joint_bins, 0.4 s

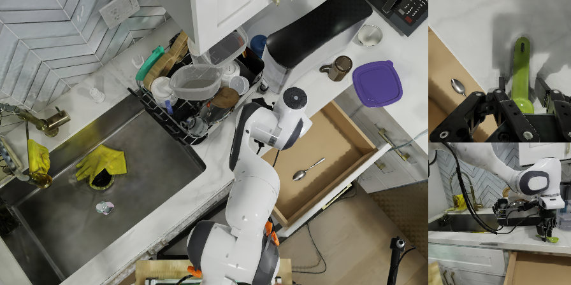R joints -9 23 -12 -102 8 127 62, 614 -227 256, 0 0 -100, 100 4 0, 44. Camera 256 -7 1642, 21 0 -98, 0 -100 0

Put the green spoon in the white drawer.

128 128 128 128 128 128 128 3
